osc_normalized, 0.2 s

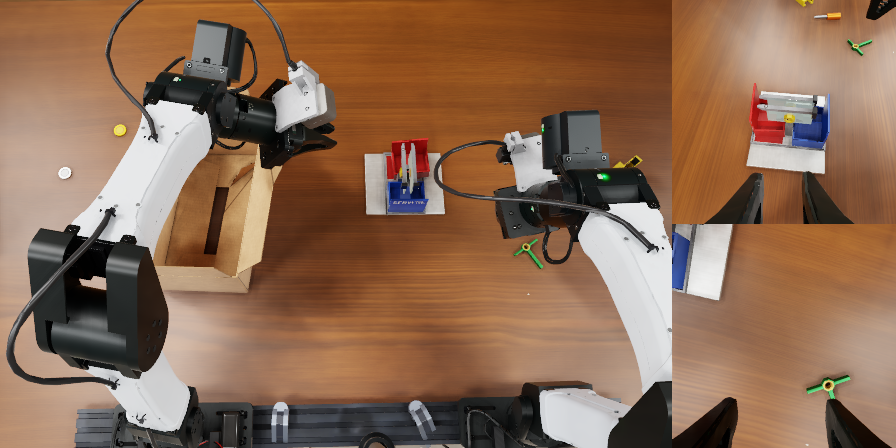R 291 -235 132, 26 5 -96, 21 -98 0, 44. L 383 37 198, 7 -82 -57, -100 -9 1, 21. Camera 32 32 908, 30 -1 -95, -2 -100 0

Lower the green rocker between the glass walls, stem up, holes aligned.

[-0.201, -0.228, -0.059, 0.031, -0.091, 0.162, 0.05, 0.000, 0.000, 0.000, 0.000, 0.000, 0.000, 0.57]
